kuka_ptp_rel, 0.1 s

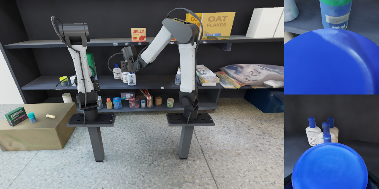R joints 55 99 49 29 41 13, 352 78 170, 94 20 -27, 21 -98 1, 58. L joints 21 87 10 45 4 2, 307 334 39, 82 23 -53, 28 -96 2, 83. Camera -556 -1 439, 89 -1 -46, -1 -100 0

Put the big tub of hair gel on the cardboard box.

R: PTP_REL {A1 0.18, A2 0.48, A3 0.33, A4 -0.02, A5 0.18, A6 -0.06}
R: GRIP(50.8)
L: PTP_REL {A1 1.36, A2 1.12, A3 0.42, A4 -0.36, A5 -0.06, A6 -0.02}
L: GRIP(71.0)
